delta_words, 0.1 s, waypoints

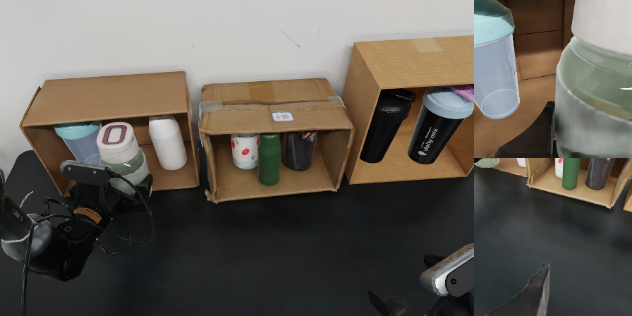R 219 484 216, -40 57 72, 87 0 49, 98. L -232 541 459, 19 31 93, 98 1 -20, 85. Camera 635, -2 73 68, 100 3 0

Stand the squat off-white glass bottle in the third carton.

R right 0 tipaway 0 L left 10 down 14 away 21 tipnear 2 cw 2 close 17
